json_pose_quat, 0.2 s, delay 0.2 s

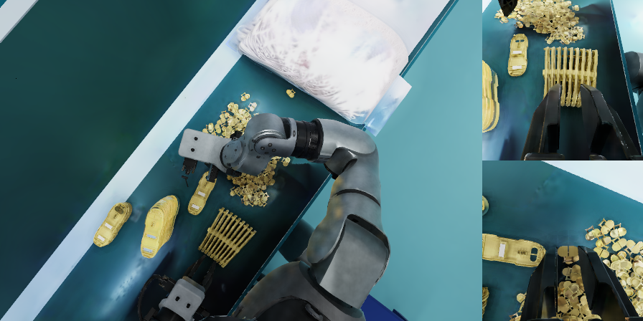R 246 -145 46, 42 19 -89, 39 -92 -1, 18. L 118 17 72, 7 -85 -52, -100 -9 1, 17. Camera 136 -108 759, 8 -10 -99, -78 -63 0
{"right": {"position": [0.246, -0.145, 0.046], "rotation": [0.053, -0.953, -0.190, -0.230], "gripper": 0.018}, "left": {"position": [0.118, 0.017, 0.072], "rotation": [0.334, 0.644, -0.586, 0.361], "gripper": 0.017}}

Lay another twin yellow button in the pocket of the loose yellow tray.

{"right": {"position": [0.241, -0.137, 0.047], "rotation": [0.090, -0.906, -0.349, -0.221], "gripper": 0.013}, "left": {"rotation": [0.333, 0.645, -0.586, 0.361]}}
